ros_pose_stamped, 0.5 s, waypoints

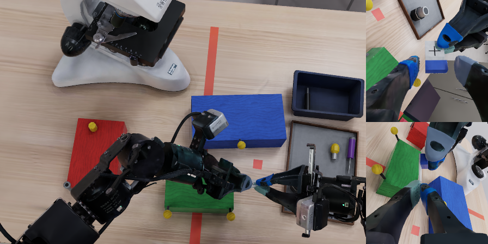R 217 -105 128, 12 95 -30, 80 9 59, 2. L 220 -67 145, 3 -82 -58, -45 -53 72, 40. Camera 37 13 890, 35 3 -94, 9 -100 0
right_pose: {position: {x: 0.2172, y: -0.1054, z: 0.1284}, orientation: {x: -0.397, y: -0.701, z: -0.547, w: 0.226}}
right_gripper: {position: 0.0015}
left_pose: {position: {x: 0.2204, y: -0.0665, z: 0.1446}, orientation: {x: 0.865, y: -0.200, z: 0.119, w: 0.444}}
left_gripper: {position: 0.0402}

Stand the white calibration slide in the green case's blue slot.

right_pose: {position: {x: 0.2167, y: -0.1010, z: 0.1288}, orientation: {x: -0.423, y: -0.706, z: -0.521, w: 0.227}}
right_gripper: {position: 0.0000}
left_pose: {position: {x: 0.2211, y: -0.0475, z: 0.1570}, orientation: {x: 0.867, y: -0.200, z: 0.123, w: 0.439}}
left_gripper: {position: 0.0404}
